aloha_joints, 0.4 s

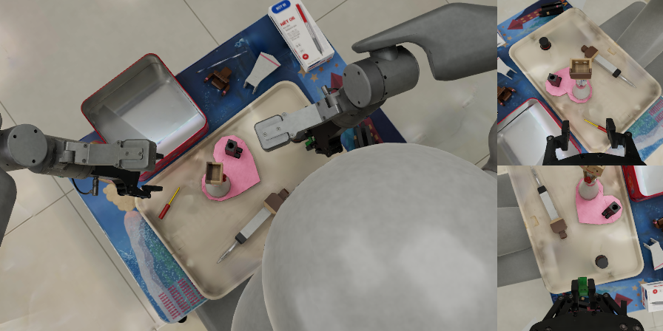R joints 43 67 -84 -132 34 55 18, 212 -132 222, 5 30 -95, 98 -19 -1, 12. L joints -76 39 115 -75 -33 -21 -60, 326 114 211, -38 -52 -77, -80 59 0, 48. Camera 107 74 1241, 13 -9 -99, -59 -81 0
[-1.323, 0.679, 2.015, -1.308, -0.574, -0.359, -1.050, 0.68, 0.747, 1.171, -1.467, -2.303, 0.598, 0.967, 0.308, 0.17]

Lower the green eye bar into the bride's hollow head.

[-1.323, 0.679, 2.015, -1.308, -0.574, -0.359, -1.050, 0.68, 1.016, 1.022, -1.582, -2.211, 0.379, 0.875, 0.735, 0.08]
